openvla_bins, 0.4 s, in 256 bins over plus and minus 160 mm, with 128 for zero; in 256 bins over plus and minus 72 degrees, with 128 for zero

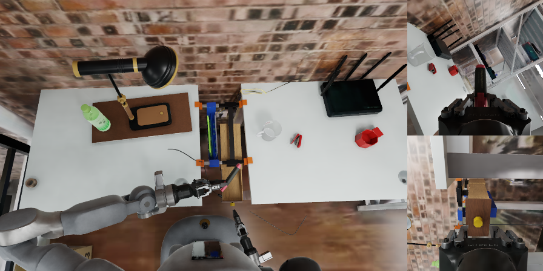R 148 364 1182, -32 -90 30, 1 31 95, 42. L 75 168 891, 98 -20 9, 13 18 -98, 24. Camera 1148, 0 -31 -95

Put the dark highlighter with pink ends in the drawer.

128 128 128 128 128 128 106 157 144 135 130 135 133 0
